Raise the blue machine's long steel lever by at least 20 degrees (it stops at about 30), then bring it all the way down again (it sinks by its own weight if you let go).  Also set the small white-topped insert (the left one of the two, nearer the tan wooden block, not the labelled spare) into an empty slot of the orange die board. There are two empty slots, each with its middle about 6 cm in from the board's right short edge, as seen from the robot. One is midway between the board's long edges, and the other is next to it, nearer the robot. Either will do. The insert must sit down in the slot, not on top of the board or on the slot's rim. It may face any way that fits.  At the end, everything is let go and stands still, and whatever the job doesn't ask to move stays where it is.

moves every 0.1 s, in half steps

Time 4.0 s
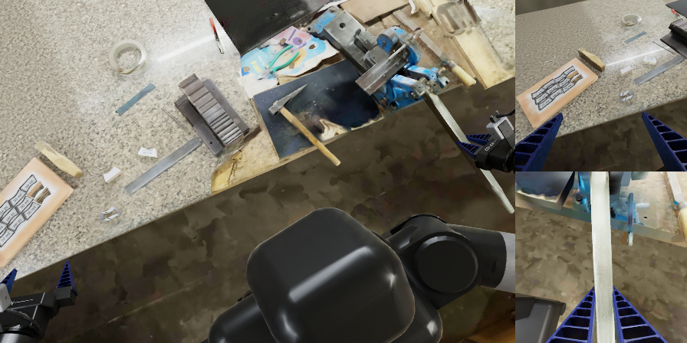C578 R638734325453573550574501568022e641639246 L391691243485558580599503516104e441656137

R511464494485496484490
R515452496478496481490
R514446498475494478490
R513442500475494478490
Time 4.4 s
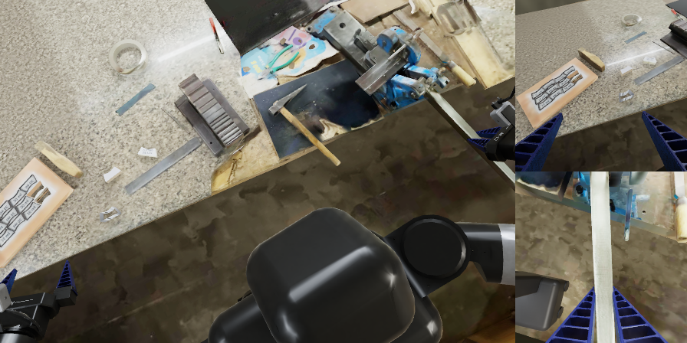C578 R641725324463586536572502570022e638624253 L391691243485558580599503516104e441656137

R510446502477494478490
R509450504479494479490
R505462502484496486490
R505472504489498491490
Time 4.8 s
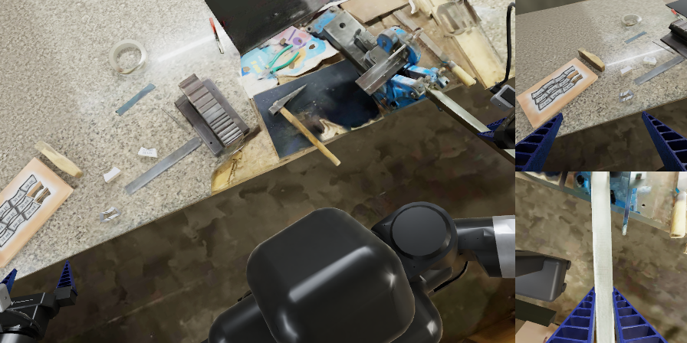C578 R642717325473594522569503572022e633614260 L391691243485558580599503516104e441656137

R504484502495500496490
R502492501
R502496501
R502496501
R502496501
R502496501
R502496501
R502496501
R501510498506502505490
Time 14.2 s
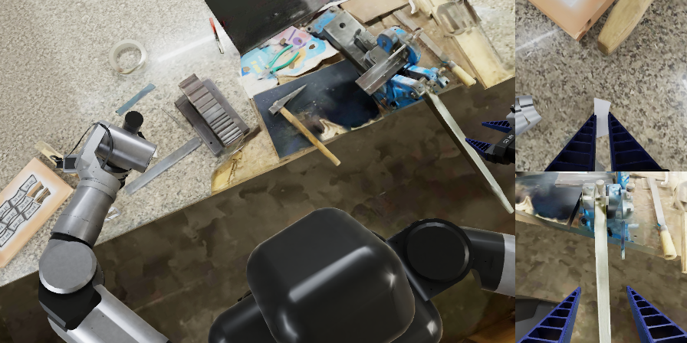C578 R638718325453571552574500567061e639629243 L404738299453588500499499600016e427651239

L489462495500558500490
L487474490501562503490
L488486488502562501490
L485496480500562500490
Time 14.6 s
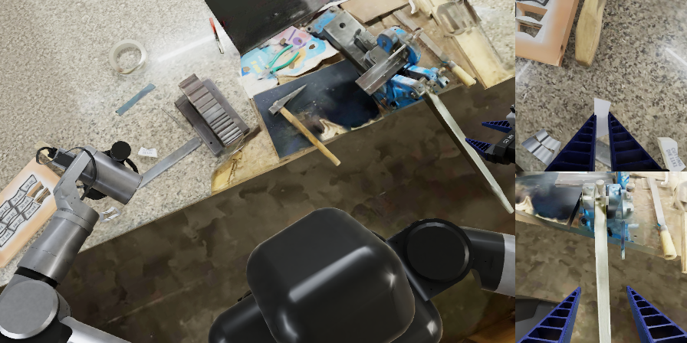C578 R638718325453571552574500567061e639629243 L402733298458588522544499590016e418644225

L480498477499560502490
L479502475499560502490
L478502477500560500490
L477502474498558499490
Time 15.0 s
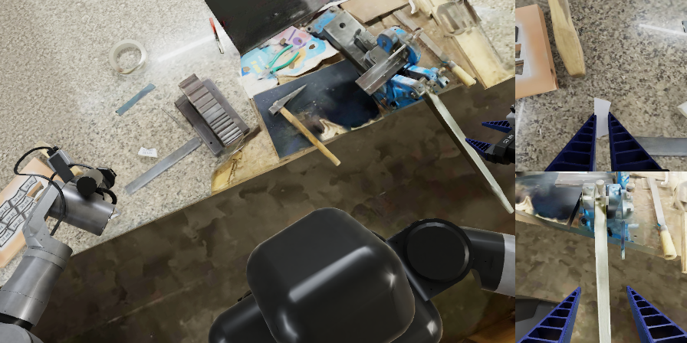C578 R638718325453571552574500567061e639629243 L398733293472588538580499560016e413642211

L476500476500558500490
L474502479502556501490
L476504480500552500490
L481500489500530500490
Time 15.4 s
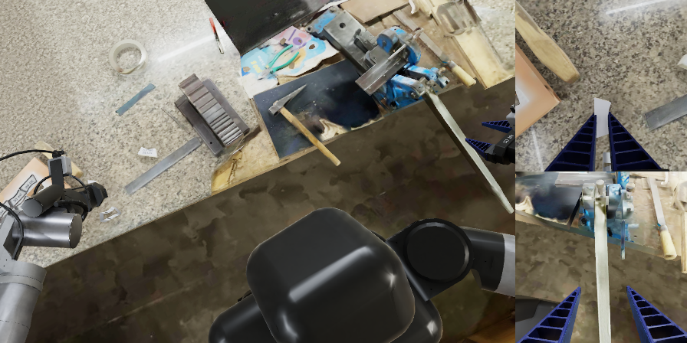C578 R638718325453571552574500567061e639629243 L394734290490588546597499523016e411642203

L479506493502528501490
L484518491502542501490
L484524491502532501490
L490524498500522500490
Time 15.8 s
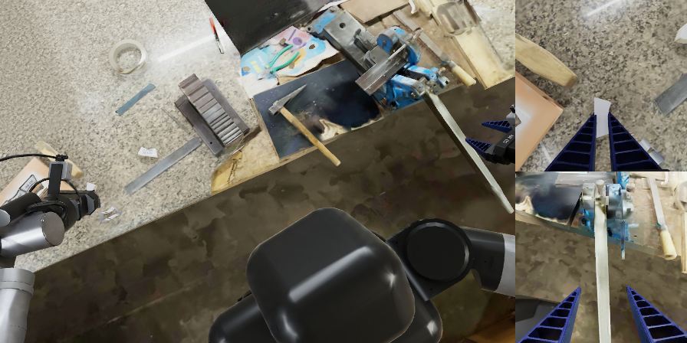C578 R638718325453571552574500567061e639629243 L392738288502588548600500498016e411646202

L496518500500516500490
L496512500500510500490
L498508499500508500490
L498504499
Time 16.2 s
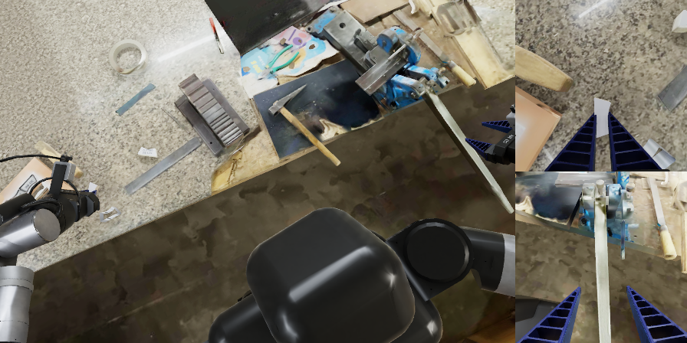C578 R638718325453571552574500567061e639629243 L392740289505588548599500490016e411649203

L499504497
L499504497
L499504497
L499504497
L499504497
L500504496
L500504496
L500504496
L500504496
L500504496
L500504496
L500504496498502499540
L500504496498502499540
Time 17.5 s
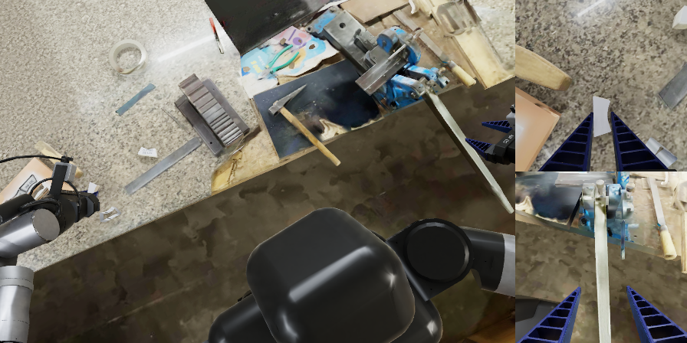C578 R638718325453571552574500567061e639629243 L392741288506588547599499489034e411649203

L499496502500484500540
L498490505500466500526
L500486504498452499512
L500486504498448499500
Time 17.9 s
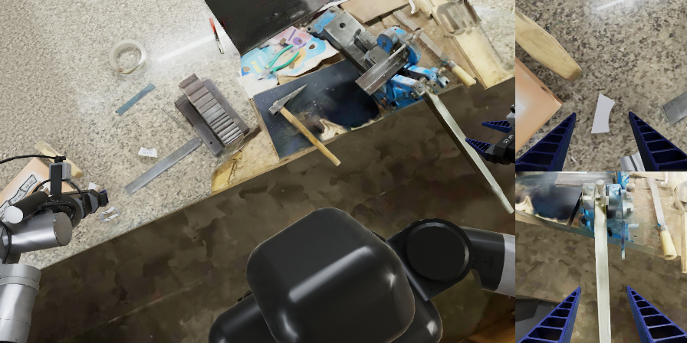C578 R638718325453571552574500567061e639629243 L392741288494589545598498518070e411645203

L502486505500466500500
L503486503498462499500
L498486504497444497500
L506488507499440497500
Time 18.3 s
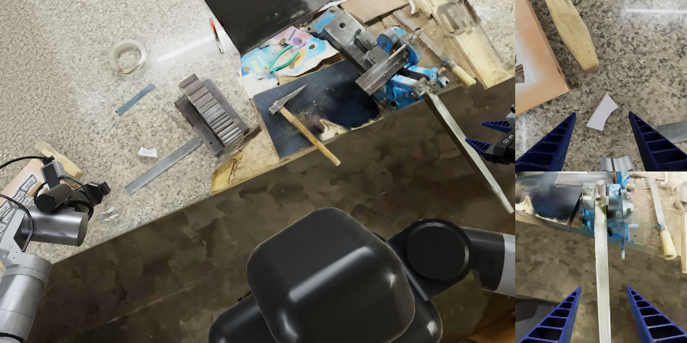C578 R638718325453571552574500567061e639629243 L392739288480590538585497553070e412642207

L504490506498440499500
L505494504496440498500
L503494508496440498500
L498496505496440498500
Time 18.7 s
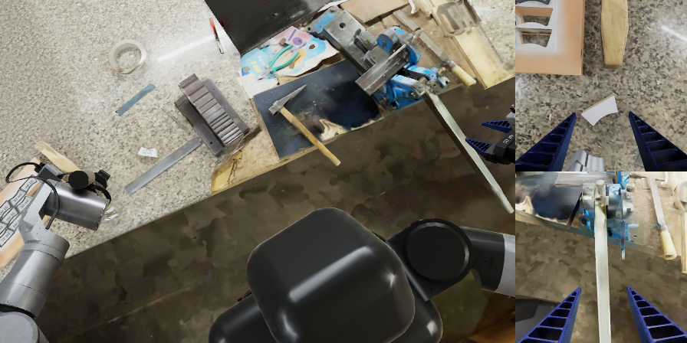C578 R638718325453571552574500567061e639629243 L393739287467592522552498586070e415642216

L498496505498438499500
L498498505499442497500
L499498506499446497500
L497496507500460500500
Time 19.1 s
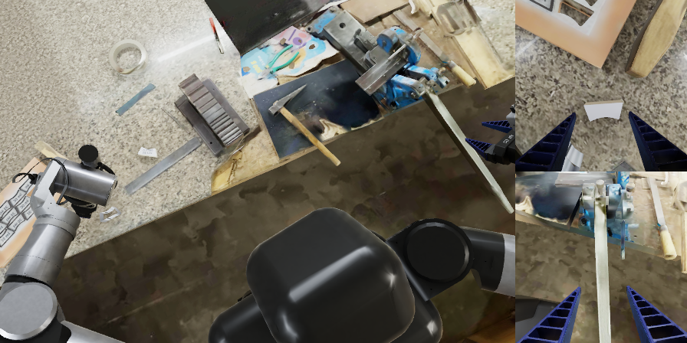C578 R638718325453571552574500567061e639629243 L394740287463593506513499599070e418644226

L498494508500474500500
L498494505500486500500
L498494508
L499494506
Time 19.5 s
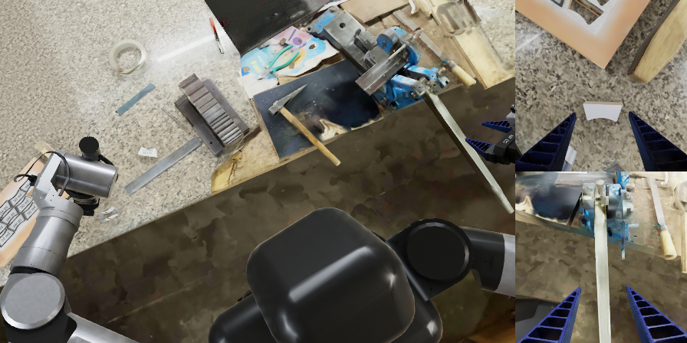C578 R638718325453571552574500567061e639629243 L394740288462593502504500600070e420645229

L500494504
L500494504
L500494504
L500494504
L500494504
L499496502
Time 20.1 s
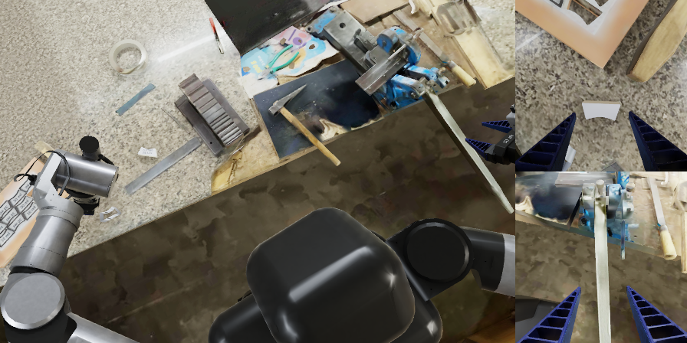C578 R638718325453571552574500567061e639629243 L394739288462593502504500600070e420645229

hold
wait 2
L497500501500504500500
L496500498500508500500
L496500498500508500486
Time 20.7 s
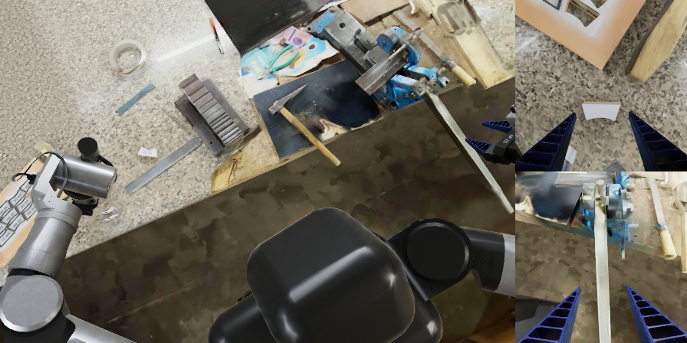C578 R638718325453571552574500567061e639629243 L393739288462593503507499600067e419644228

L497502497500508500486
L497502497500504500460
L497502497500502500460
L498502499500500500460
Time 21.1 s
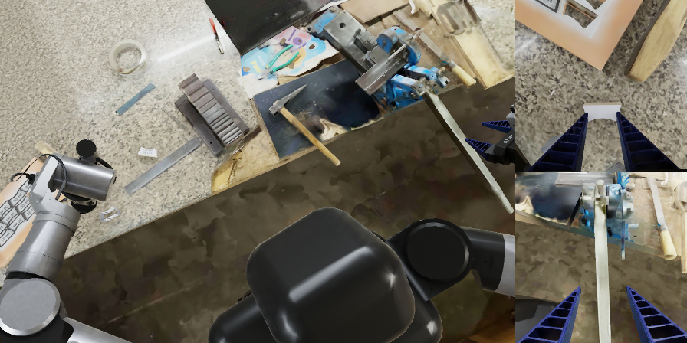C578 R638718325453571552574500567061e639629243 L393739288463593505510499600038e419644227

L498502499500500500463
L498502499500500500463
L501504498500500500463
L500502500
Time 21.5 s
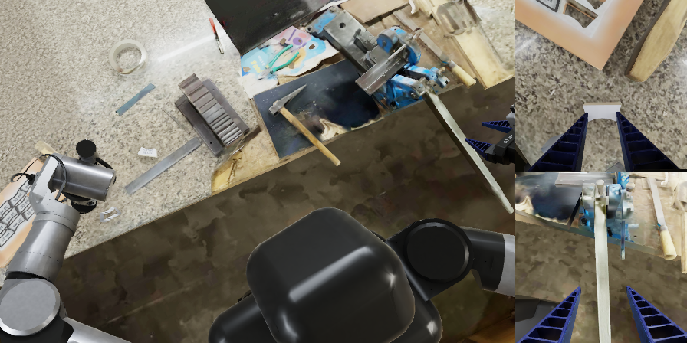C578 R638718325453571552574500567061e639629243 L393739288463593505510499600038e419644226

L498502499
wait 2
L498478499500508500490
L496454498500516500490
L459452499502530501490
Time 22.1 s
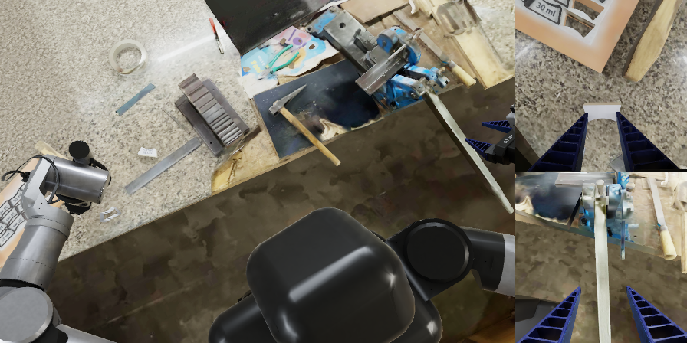C578 R638718325453571552574500567061e639629243 L391733287463593508520499598038e417641223

L424468494500540500490
L399486485500538500490
L396496488502538501490
L401500486502532501490
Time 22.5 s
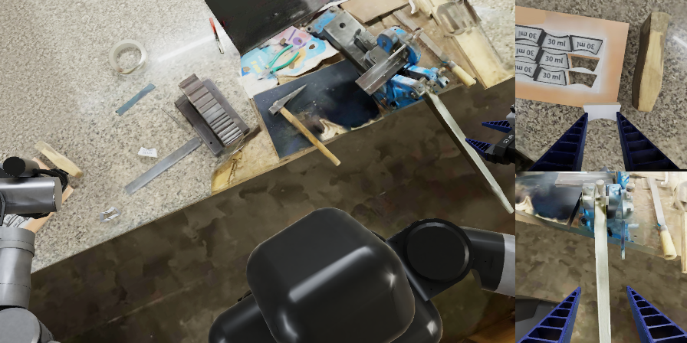C578 R638718325453571552574500567061e639629243 L372730285468593519550499587038e415642217

L409500487502528501490
L440506492502518501490
L467514496502510501490
L488512501
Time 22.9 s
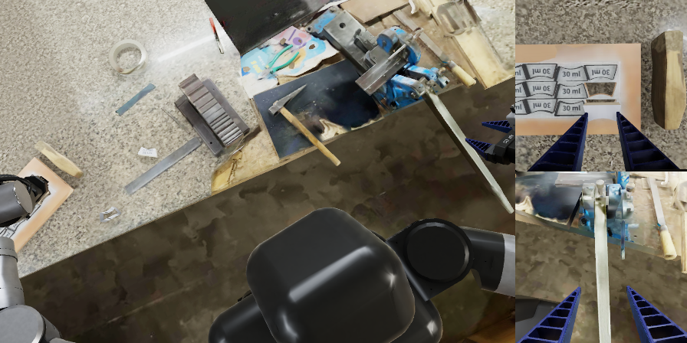C578 R638718325453571552574500567061e639629243 L361732284470592524561499580038e414647217

L496506500
hold
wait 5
L501504498
L501506498
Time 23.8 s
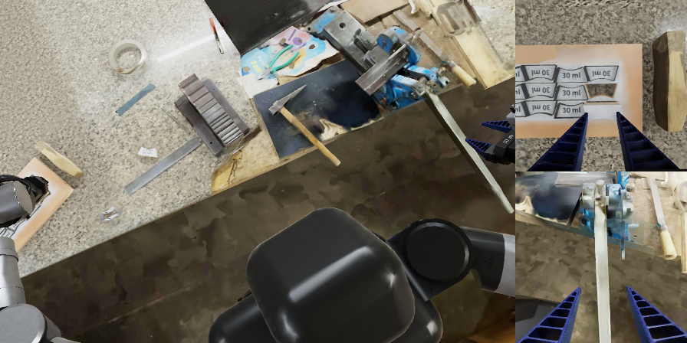C578 R638718325453571552574500567061e639629243 L361732284470592524561499579038e414647217

L501508498
L499508497
L499510497
L499510497
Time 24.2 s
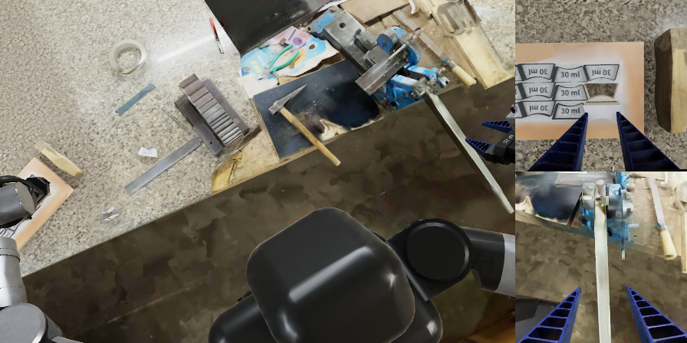C578 R638718325453571552574500567061e639629243 L361734284470592525561498579038e414648217

L499510497
L499508497
L499508497
L498508499
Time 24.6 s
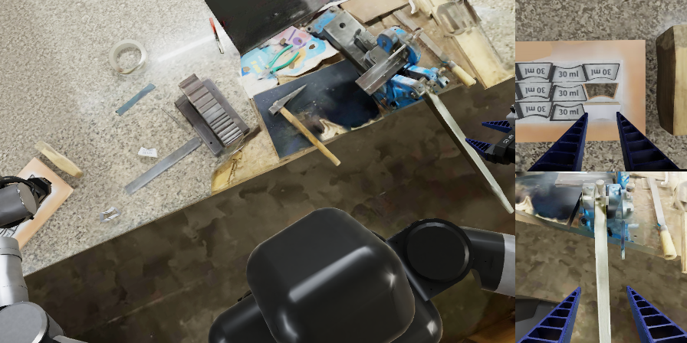C578 R638718325453571552574500567061e639629243 L361736284470592525561498579038e414649218

L499510497
L499510497
L501508498
L501504498
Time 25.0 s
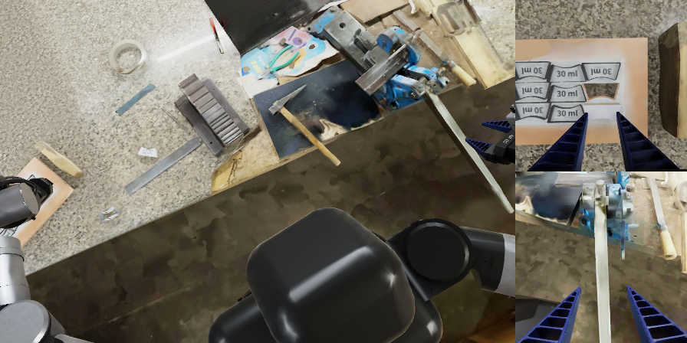C578 R638718325453571552574500567061e639629243 L361737284470592525561498579038e415650218

hold
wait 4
L498500499500498500514
L498500499500498500505
hold
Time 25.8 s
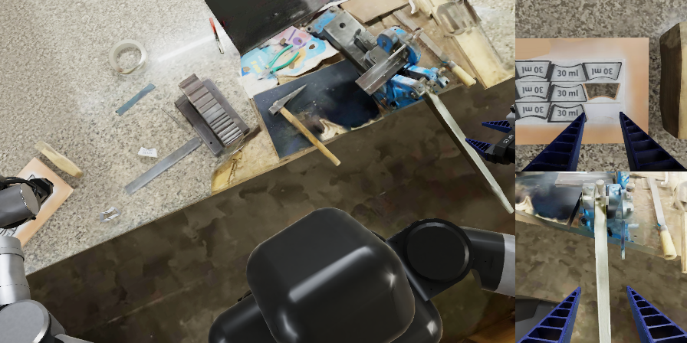C578 R638718325453571552574500567061e639629243 L361737284470592524560498580045e415649218

L500498500
L501474498
L501450498
L505428498500500500520
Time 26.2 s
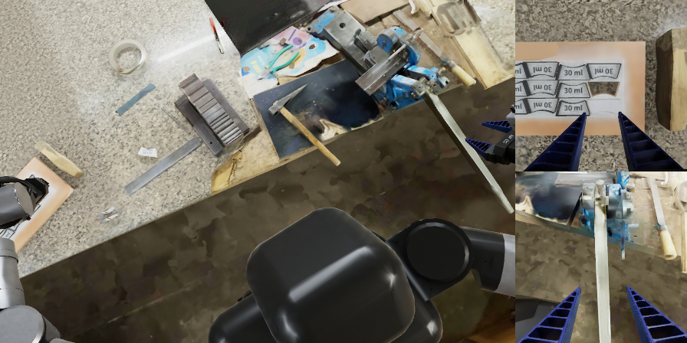C578 R638718325453571552574500567061e639629243 L361731283470593523560499580047e414646216

L513420495500502500520
L511434496502502501510
L507454499
L504478500
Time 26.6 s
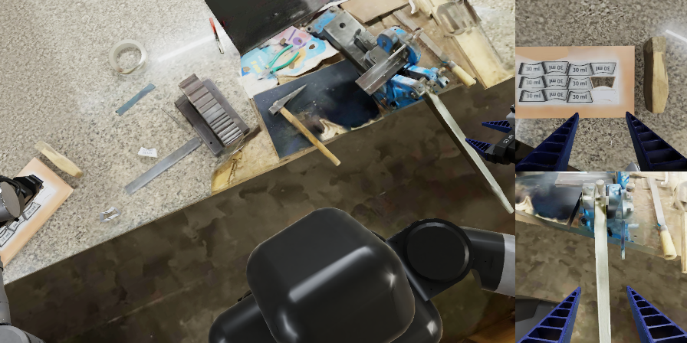C578 R638718325453571552574500567061e639629243 L363720282470593524560499580062e414640212

L501490503
hold
hold
hold
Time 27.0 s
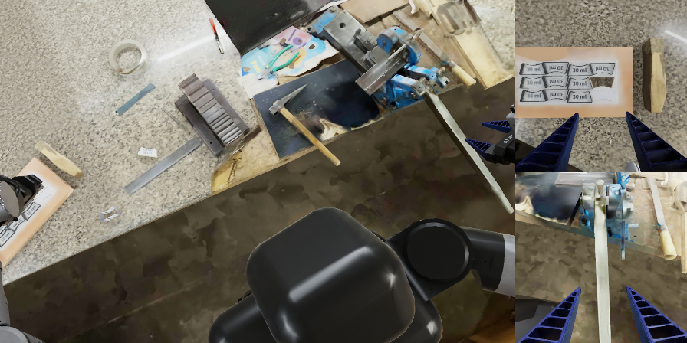C578 R638718325453571552574500567061e639629243 L363719282470592524560499580062e414640212

hold
hold
hold
hold
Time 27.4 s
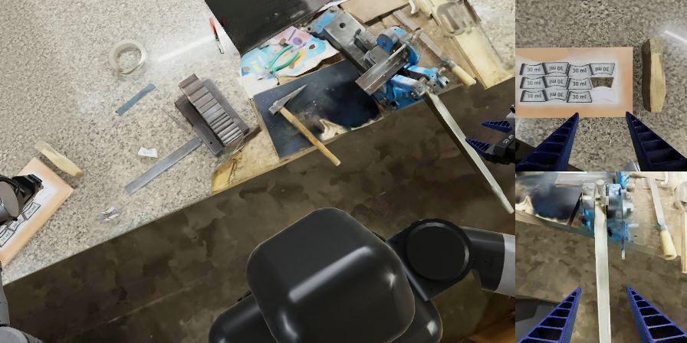C578 R638718325453571552574500567061e639629243 L363719282470592524560499580062e414639212

hold
hold
hold
hold
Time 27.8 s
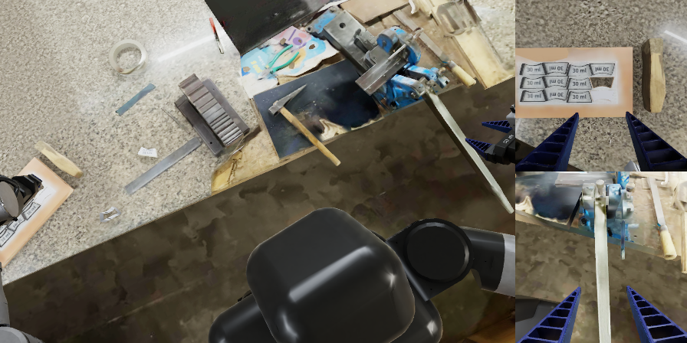C578 R638718325453571552574500567061e639629243 L363719282470592524560499580062e414639212

done
